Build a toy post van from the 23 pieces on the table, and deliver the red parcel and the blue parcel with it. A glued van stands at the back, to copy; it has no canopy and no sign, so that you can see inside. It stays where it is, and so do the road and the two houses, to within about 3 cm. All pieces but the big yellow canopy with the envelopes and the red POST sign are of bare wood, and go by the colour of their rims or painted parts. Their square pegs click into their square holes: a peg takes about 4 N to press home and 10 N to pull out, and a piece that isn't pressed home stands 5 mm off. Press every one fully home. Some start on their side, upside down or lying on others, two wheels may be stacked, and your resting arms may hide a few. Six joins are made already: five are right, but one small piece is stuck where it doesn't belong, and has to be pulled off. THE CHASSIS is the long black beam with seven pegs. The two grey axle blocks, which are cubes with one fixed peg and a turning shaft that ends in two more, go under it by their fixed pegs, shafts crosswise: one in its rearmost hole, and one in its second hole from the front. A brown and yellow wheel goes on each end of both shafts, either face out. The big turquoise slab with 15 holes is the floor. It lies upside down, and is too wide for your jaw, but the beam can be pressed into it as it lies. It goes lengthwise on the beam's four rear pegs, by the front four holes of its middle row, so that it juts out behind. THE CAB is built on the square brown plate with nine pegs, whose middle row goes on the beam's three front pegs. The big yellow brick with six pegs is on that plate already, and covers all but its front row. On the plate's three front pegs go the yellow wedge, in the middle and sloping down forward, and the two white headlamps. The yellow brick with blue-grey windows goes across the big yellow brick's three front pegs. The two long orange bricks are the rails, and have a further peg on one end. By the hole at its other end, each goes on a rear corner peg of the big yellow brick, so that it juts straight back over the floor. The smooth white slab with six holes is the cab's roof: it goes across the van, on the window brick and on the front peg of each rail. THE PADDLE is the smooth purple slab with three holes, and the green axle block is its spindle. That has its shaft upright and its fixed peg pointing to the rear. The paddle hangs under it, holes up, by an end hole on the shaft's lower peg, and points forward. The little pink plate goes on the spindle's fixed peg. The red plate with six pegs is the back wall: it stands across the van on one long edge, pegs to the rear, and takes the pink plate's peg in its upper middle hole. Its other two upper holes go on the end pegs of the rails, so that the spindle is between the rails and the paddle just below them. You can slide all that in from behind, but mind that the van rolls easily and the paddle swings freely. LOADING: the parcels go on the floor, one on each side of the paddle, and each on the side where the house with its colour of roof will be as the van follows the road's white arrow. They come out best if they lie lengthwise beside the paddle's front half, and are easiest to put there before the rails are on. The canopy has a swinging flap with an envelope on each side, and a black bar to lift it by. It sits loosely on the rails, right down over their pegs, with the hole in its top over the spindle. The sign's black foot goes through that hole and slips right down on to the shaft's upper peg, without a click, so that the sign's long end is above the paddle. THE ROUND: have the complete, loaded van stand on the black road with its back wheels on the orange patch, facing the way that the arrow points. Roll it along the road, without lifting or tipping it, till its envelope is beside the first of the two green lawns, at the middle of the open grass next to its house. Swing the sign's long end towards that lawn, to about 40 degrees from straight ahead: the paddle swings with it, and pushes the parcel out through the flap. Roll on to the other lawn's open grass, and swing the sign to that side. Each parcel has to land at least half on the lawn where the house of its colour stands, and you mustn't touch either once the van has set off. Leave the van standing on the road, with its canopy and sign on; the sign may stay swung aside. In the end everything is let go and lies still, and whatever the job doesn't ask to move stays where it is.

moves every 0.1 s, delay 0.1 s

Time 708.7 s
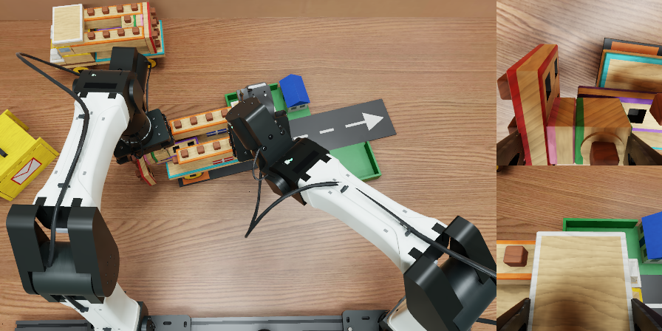C570 R505685340484571568597498525063 L454694328502600503593497536063

L500517495495501498490
L500517495495501498490
L500517495495501498490
L500517495495501499490
L500517495495501499490
L500517495495501499490
L500517495494501499490
L500517495494501499490
L500517495495501499490
L500517495495501499490
L500517495494501499490
L500517495494501499490
L500508497497500499490
L500500500500500500490
L499500500499504501490
L499500501498508503490
L499499502497510504490
L499497503497511504490
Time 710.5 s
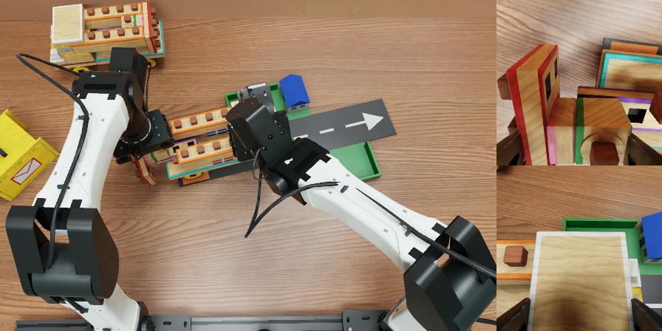C570 R505685340484571568597498525063 L454694328502600503595497533063

L499494502498508503490
L499491501499506502490
L499488500500504502490
L499485500500503501490
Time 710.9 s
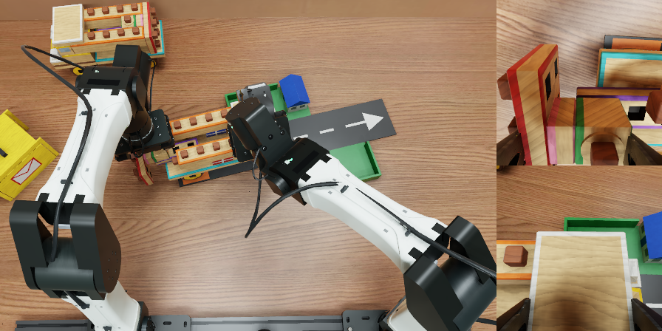C570 R505685339483572568597499525063 L454694327500600500596500528063

L500485503
L500486506503502501490
R502499501 L500488507504502500490
L500489506503502500490
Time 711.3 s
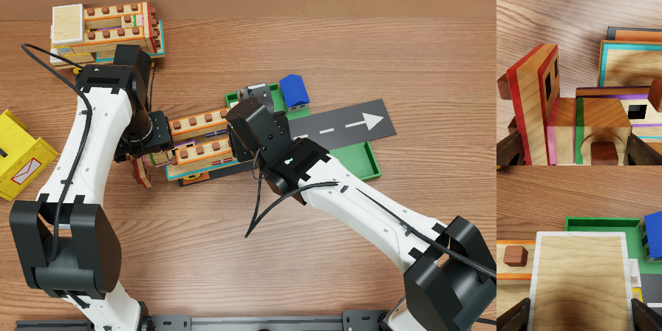C570 R505685339483572568597499525063 L454693326499600498596501527063

L500489506503502500490
L500489506503502500490
L500490505503502500490
L500493503
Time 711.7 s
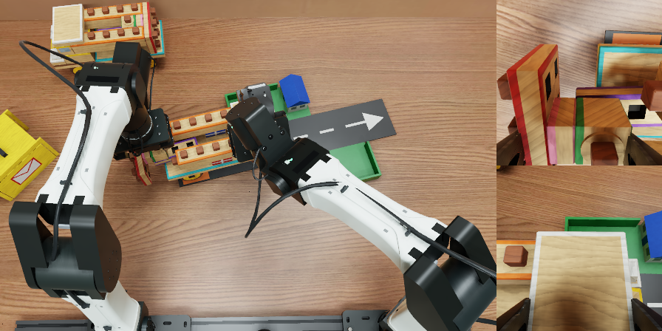C570 R505685339483572568597499525063 L454691328499600500597501526063

L500496501
L500497501
L500497500
L500497500
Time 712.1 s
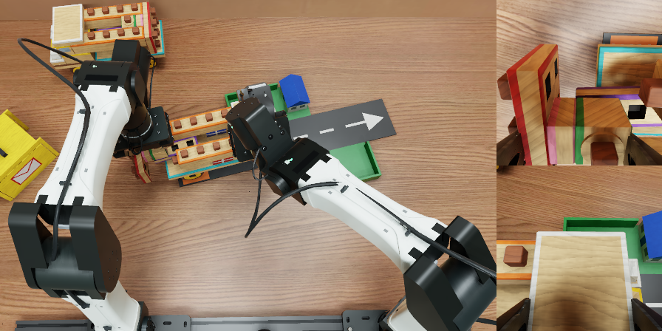C570 R505685340484571568597498525063 L454691328499600501597501525063

hold
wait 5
L501499499499500502490
L502499498498499504490
L502499500499499503490
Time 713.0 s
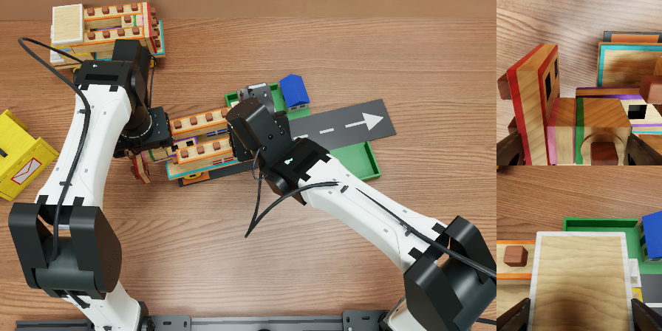C570 R505685340484571568597498525063 L455690327498600500597502524063

hold
L498503500
L499503500
L499503500
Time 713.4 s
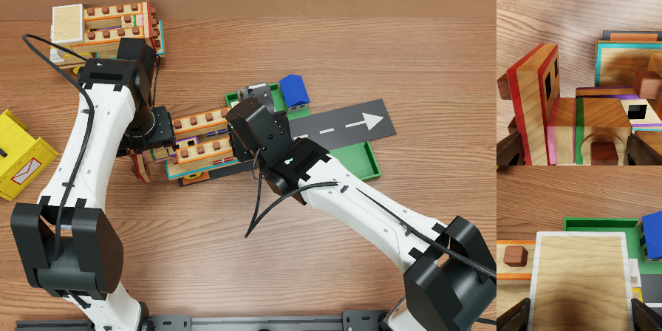C570 R505685340484571568597498525063 L455689328496600500597503524063

L499503500
L499503500
L499504500
L500504500
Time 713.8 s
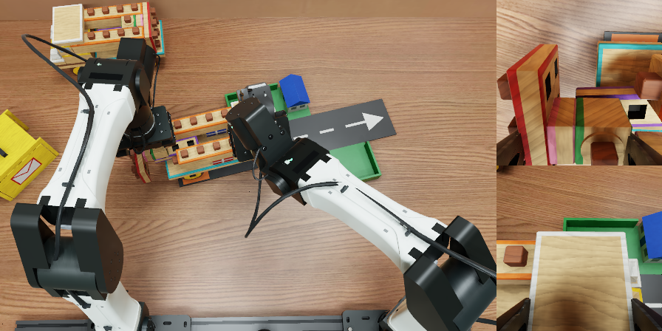C570 R505685340484571568597498525063 L455689328496600500597504525063

L500503500
L500503500
L500503500
hold
hold
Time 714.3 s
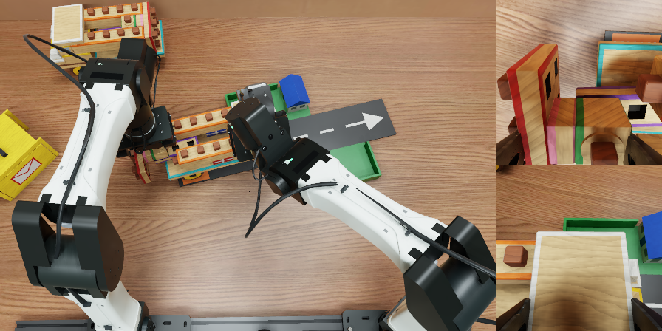C570 R505685340484571568597498525063 L455690328496600499597504526063

hold
L504500502
L508500505502500500490
L512500504501500500490
L514499502
L514499503
L512499503
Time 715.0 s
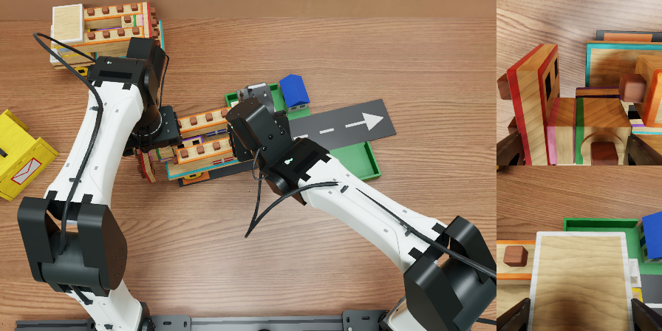C570 R505685340484571568597498525063 L459690328496600500597504525063

L510499503
L509499502
L509499502
L510499502
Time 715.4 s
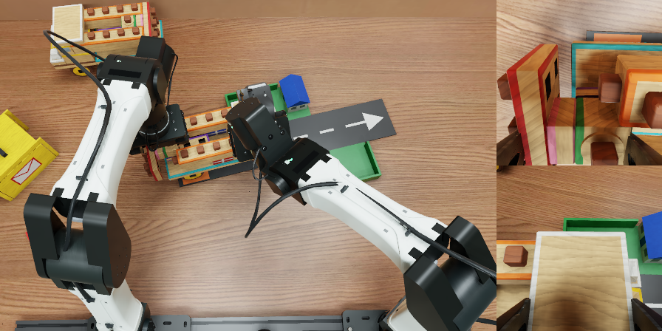C570 R505685340484571568597498525063 L461690329496600500597504526063

L509499502
L507499502
L505499501
L503499500
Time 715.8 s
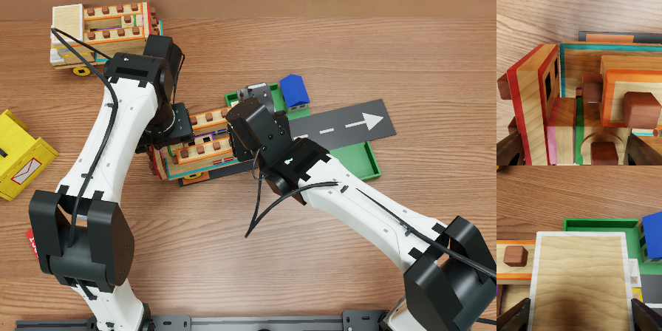C570 R505685340484571568597498525063 L463690330496600500597504526063

L502499500
L502499500
L502499500
L502499500
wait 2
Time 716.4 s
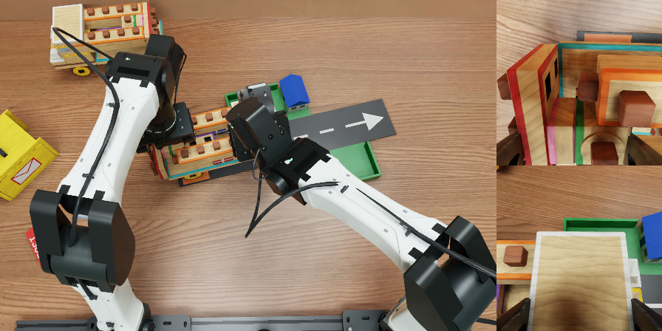C570 R505685340484571568597498525063 L464690330496600500597504526063

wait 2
L502501500499500499490
L505501501
L506502503500500499490
L506502504501500498490
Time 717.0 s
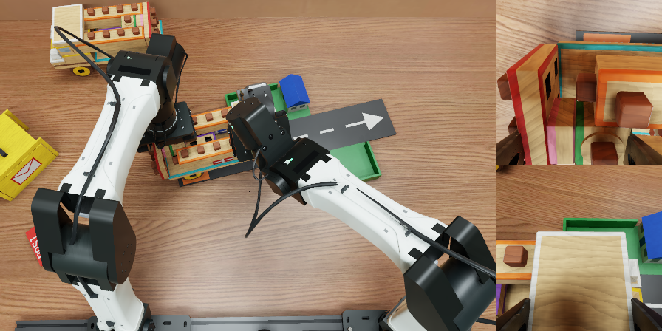C570 R505685340484571568597498525063 L465690330496600500597504526063

L504502503
L503503502
L503503501
L503503501
L503502501
L503502501
L503502501
L503502501
L502502501
L502502501
L502502501
L502502500
L501502500
L501502500
L501502500
L501502499
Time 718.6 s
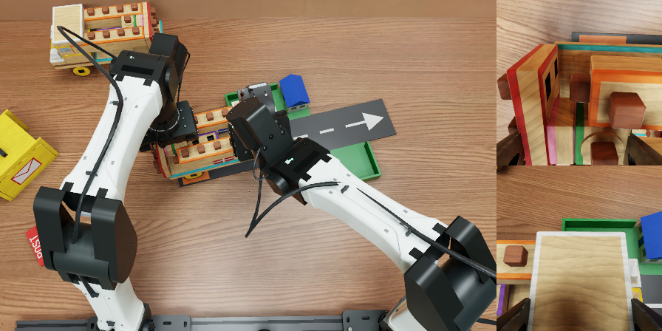C570 R506685340484571568597498524063 L465690331497600501597503526063

R498501499 L500502498
R498501499 L499502498
R498501499 L500502498
R498501499 L502500499499501500490
R498501499 L504497500
R498501499 L506497501
L507497502
L508497502
L509498502
